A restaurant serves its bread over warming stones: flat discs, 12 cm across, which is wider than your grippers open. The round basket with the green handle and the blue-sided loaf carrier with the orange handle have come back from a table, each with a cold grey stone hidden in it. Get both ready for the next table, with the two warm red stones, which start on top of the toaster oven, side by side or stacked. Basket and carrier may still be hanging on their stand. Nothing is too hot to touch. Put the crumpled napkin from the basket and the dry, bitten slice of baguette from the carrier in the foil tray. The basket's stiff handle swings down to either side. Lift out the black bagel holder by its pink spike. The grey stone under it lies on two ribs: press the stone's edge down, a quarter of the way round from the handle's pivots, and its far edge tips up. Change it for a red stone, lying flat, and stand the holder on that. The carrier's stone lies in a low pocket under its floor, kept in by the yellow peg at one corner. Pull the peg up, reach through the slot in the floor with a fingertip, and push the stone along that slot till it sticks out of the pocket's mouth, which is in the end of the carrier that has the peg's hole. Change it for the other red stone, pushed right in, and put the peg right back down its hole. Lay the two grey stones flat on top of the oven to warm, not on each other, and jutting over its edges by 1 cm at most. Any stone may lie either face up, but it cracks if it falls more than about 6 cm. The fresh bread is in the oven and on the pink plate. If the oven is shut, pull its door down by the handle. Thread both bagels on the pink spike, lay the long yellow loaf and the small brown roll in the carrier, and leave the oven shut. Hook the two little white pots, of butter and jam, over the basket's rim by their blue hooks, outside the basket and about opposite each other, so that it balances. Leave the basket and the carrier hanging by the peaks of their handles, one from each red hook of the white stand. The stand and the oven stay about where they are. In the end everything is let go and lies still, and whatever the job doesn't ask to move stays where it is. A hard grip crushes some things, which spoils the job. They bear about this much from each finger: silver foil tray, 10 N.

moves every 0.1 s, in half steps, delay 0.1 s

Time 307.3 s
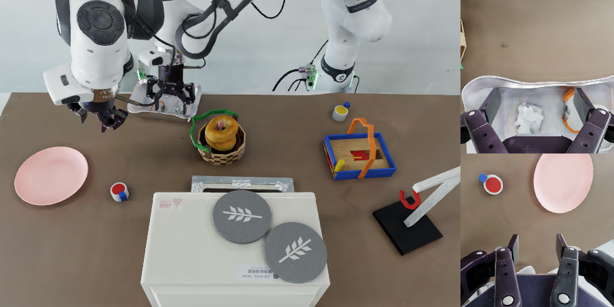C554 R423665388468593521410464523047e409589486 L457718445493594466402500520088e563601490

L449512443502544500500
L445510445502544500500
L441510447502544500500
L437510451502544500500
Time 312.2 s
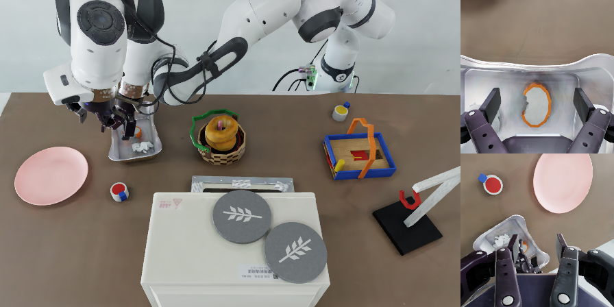C554 R423665388468592520410464523047e409589486 L422720431468594492470498596088e553627466

L542498529494494502500
L534496529494494502500
L520496526494494502500
L508496524494494502500
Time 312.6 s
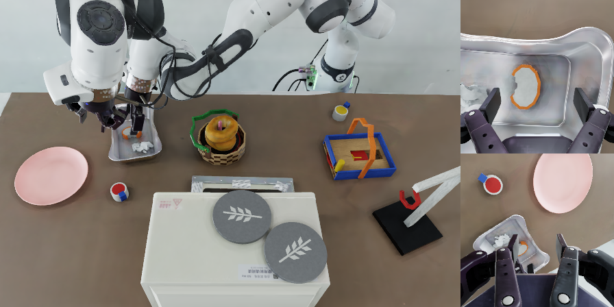C554 R423665388468592520410464523047e409589486 L426720435468594492470498595088e556622468

L500496520494494502500
L492496518494496502500
L488496518494496502500
L486496518494496502500
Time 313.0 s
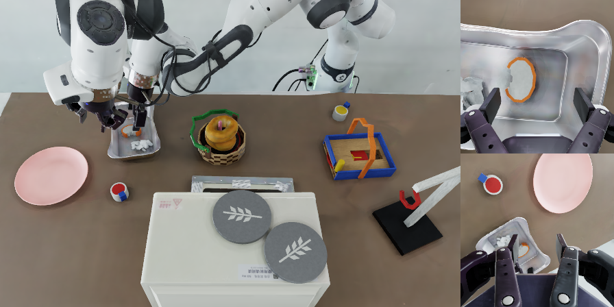C554 R423665388468592520410464523047e409589486 L427720439469595492470498595088e556620469

L486496516494494502500
L488496512494494502500
L490496506494494502500
L494496498492494502500
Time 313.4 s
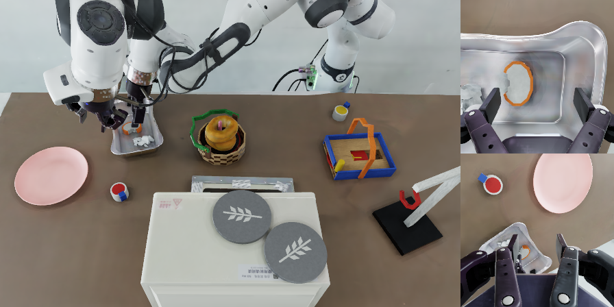C554 R423665388468592520410464523047e409589486 L425720443469595493470497595088e555620470

L494496494492494502500
L496496492492496502500
L496496492492496502500
L496496492492496502500
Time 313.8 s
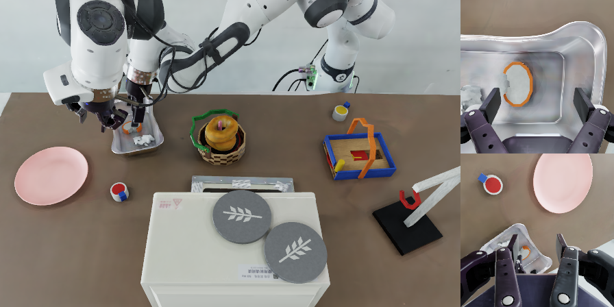C554 R423665388468592520410464523047e409589486 L425720443469595493470497595088e555620470

L494494494494496502500
L496496498496496502500
L498496498
hold
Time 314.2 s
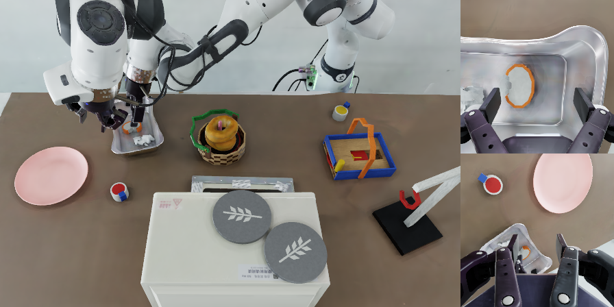C554 R423665388468592520410464523047e409589486 L425719442468594490468500595088e555620471

hold
hold
hold
hold
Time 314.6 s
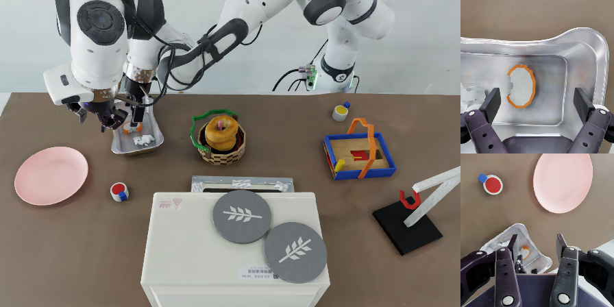C554 R423665388468592520410464523047e409589486 L425719442468594489468500595088e555619471

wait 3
L504490494
L508480488
L518452492
L528430500
L538410511
L546400519
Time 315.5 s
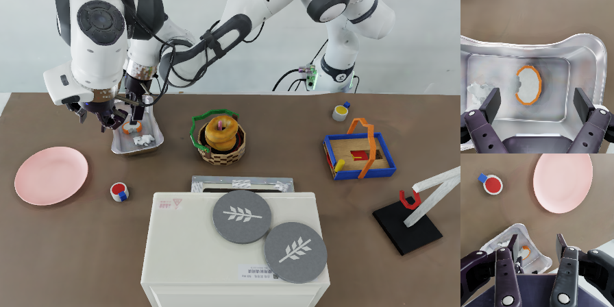C554 R423665388468592520410464523047e409589486 L425713440466593487467501594088e557617472

L562406503496514488500
L572418483490526482500
L589446442480548472500
L600472410473564464500
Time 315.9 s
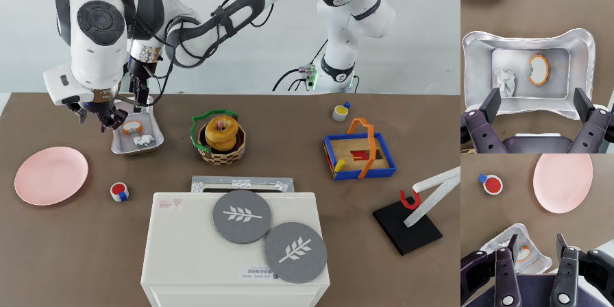C554 R423665388468592520410463523047e409589486 L433699437470594484473508596088e564608475

L610490380467578457500
L614498364463588453500
L618498356461594449500
L618494354459596447500
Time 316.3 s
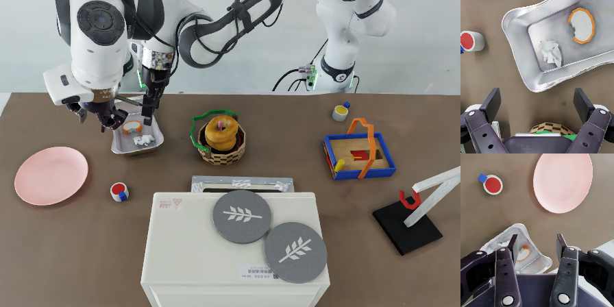C554 R423665388468592520410463523047e409589486 L449697418482595474514528595088e570605474

L618490354459594445500
L618488354457592441500
L618486356453588435500
L614486360449584433500
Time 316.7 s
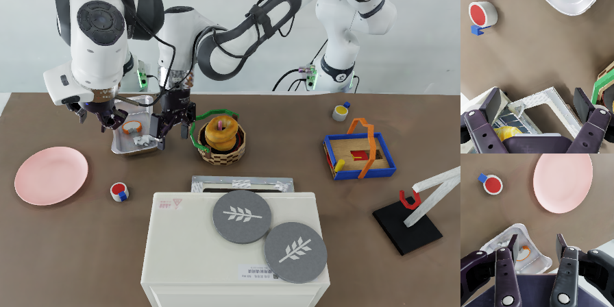C554 R423665388468592520410463523047e409589486 L470696390494589455568536563088e576604471

L602486370445576431500
L596488380441568429500
L582488397445556433500
L570488411449548437500
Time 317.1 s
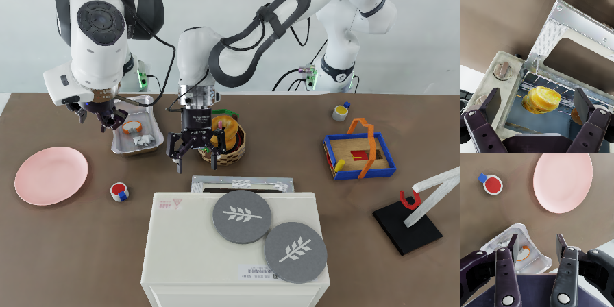C554 R423665388468592520410463523047e409589486 L485695370502574432593523529088e578604470

L547488437461536451500
L531486455471526463500
L512486478482516478500
L500486492492510486500
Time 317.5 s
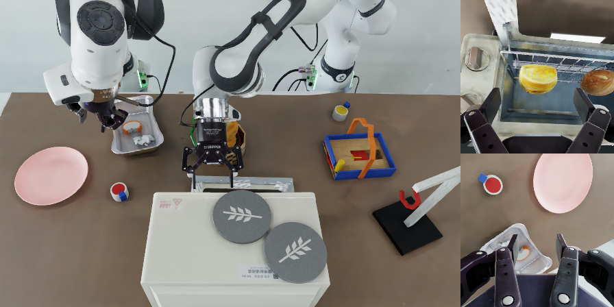C554 R423665388468592520410463523047e409589486 L494695359505557418600504509088e579604470

L494488500496506492500
L492488500498504494500
L494490500498504494500
L494492500498502494500
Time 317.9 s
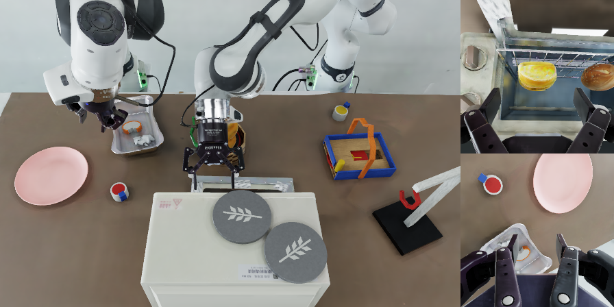C554 R423665388468592520410463523047e409589486 L495694359504555417600502506088e578604470

L496494500
L496496500
hold
hold
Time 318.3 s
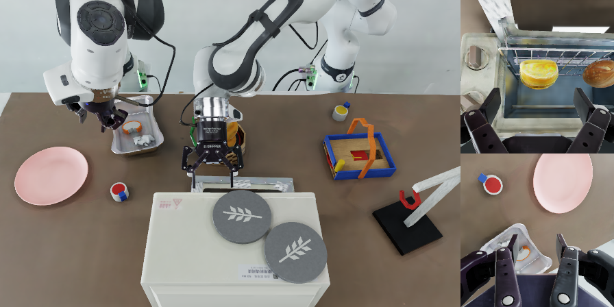C554 R423665388468592520410463523047e409589486 L494694359504555416600500505088e578603471

L502500496
hold
hold
hold
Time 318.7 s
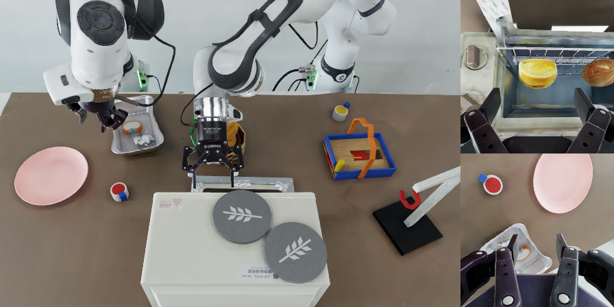C554 R423665388468592520410463523047e409589486 L494694359505554416600499505088e578603471

hold
L496500498
L496500498
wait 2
L498504500
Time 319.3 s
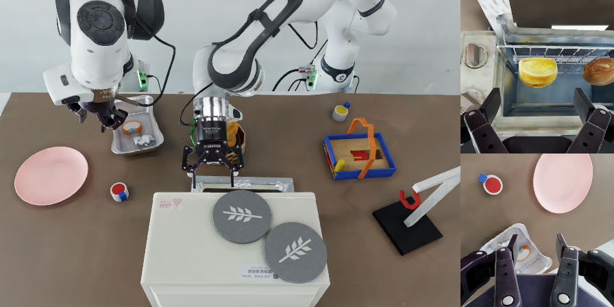C554 R423665388468592520410463523047e409589486 L494693359505554416600500506088e578604470

L498504500
L498504500
L500516484
L501528466
L501540446
L499552432
L495552432
L491548434
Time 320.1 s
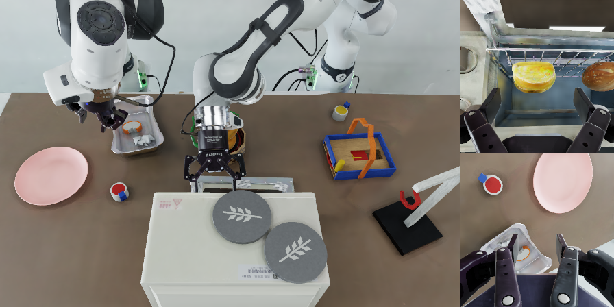C554 R423665388468592520410463523047e409589486 L496698352508555417600499508088e577607467

L487534454500506502500
L487518470498508504500
L486508482498508504500
L488500488498508502500
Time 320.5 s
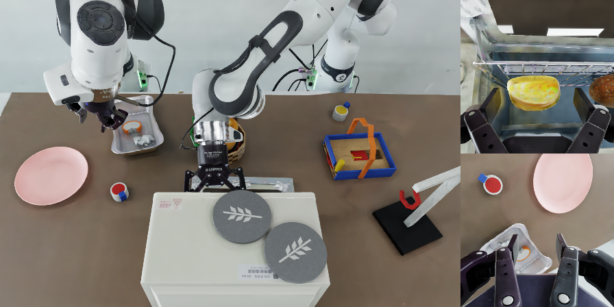C554 R423665388468592520410463523047e409589486 L496702348508555417600499508088e575611463

L490500490498506502460
L492502490498506502460
L494504492498504502460
L498504494500502502460
